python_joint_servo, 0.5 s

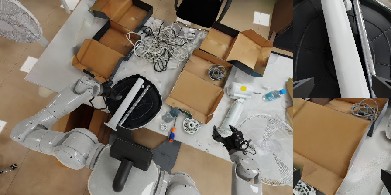R joints 13 30 -34 -113 59 13 24, 363 -413 221, 77 32 -56, 38 -92 0, 89. L joints 121 -22 -108 -120 -79 58 -5, 342 270 171, 33 -42 -85, -37 -88 29, 73. Camera 100 -35 1120, 29 12 -95, 37 -93 0
right.servo_j([0.226, 0.531, -0.593, -1.966, 1.033, 0.233, 0.421])
right.gripper.move(0.089)
left.servo_j([2.118, -0.380, -1.878, -2.092, -1.383, 1.015, -0.079])
left.gripper.move(0.073)

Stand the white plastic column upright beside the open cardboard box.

left.servo_j([1.562, -0.306, -1.230, -2.210, -2.078, 0.984, 0.897])
left.gripper.move(0.072)
